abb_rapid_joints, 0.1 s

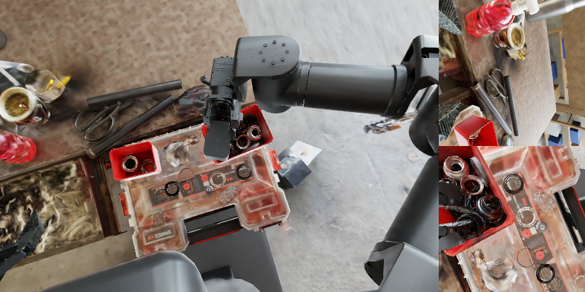R joints -74 -55 93 -115 11 -6 77, 330 -152 81, -15 6 -99, 38 92 0, 11. L joints 56 8 49 -161 28 46 -34, 276 321 184, 79 -25 -56, -30 -95 -1, 95. Camera 170 -105 773, 19 -5 -98, -26 -97 0
T_ROB_R: MoveAbsJ [-74.4,-54.8,93.0,-115.4,11.1,-6.2,77.5], vmax, fine, tool0;
T_ROB_R: g_MoveTo 10.8;
T_ROB_L: MoveAbsJ [56.3,8.5,48.6,-161.4,27.7,46.5,-33.6], vmax, fine, tool0;
T_ROB_L: g_MoveTo 94.6;

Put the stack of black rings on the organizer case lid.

T_ROB_R: MoveAbsJ [-77.1,-56.3,90.8,-118.4,7.8,-5.2,80.6], vmax, fine, tool0;
T_ROB_R: g_MoveTo 0.0;
